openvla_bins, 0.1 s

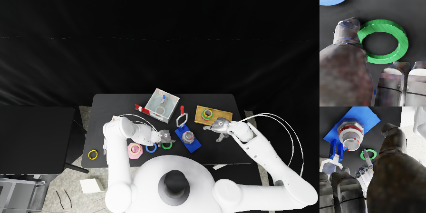R 329 168 1095, 1 44 90, 66 67 -33, 84, tips -53 -54 197, -49 -151 196, -18 -80 94, 2 -80 88, 23 -81 82. L 42 263 1299, -2 37 93, 93 -33 16, 84, tips -52 55 197, -52 153 196, -17 77 97, 3 78 91, 24 78 85. Camera 1295, -1 -45 -90

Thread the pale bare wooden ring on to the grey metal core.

128 128 128 128 128 128 234 128 128 128 128 128 128 128 128 128 128 128 128 128 128 128 128 126 124 128 128 128 233 128 128 128 128 128 128 128 128 128 128 128 128 128 128 128
